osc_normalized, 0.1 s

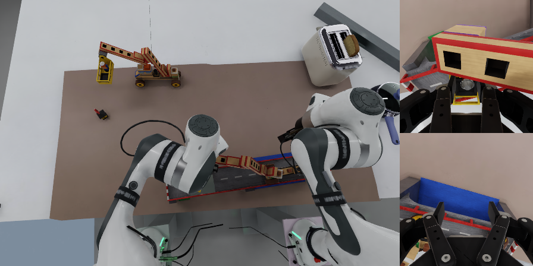R 461 -220 237, 0 0 -100, 38 -93 0, 67. L 339 141 208, -28 6 -96, -26 -97 2, 34. Camera 324 140 934, 23 -2 -97, -5 -100 1

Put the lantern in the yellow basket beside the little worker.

[0.000, 0.000, 0.000, 0.000, 0.000, 0.000, -0.54, 0.000, 0.000, 0.000, 0.000, 0.000, 0.000, 0.23]
